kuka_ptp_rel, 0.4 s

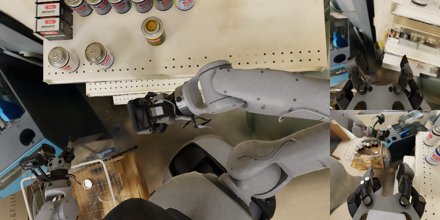R joints -58 35 91 -135 44 -25 24, 315 -113 128, 41 81 -42, 87 -48 -8, 67. L joints 121 38 -108 -125 -30 12 22, 499 176 -46, 81 -46 -35, -46 -88 11, 94. Camera 204 -217 715, 13 5 -99, -70 -70 -13

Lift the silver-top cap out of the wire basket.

R: GRIP(68.0)
L: PTP_REL {A1 -5.56, A2 -6.28, A3 7.12, A4 -1.61, A5 3.72, A6 -0.35, A7 -5.82}
L: GRIP(95.5)
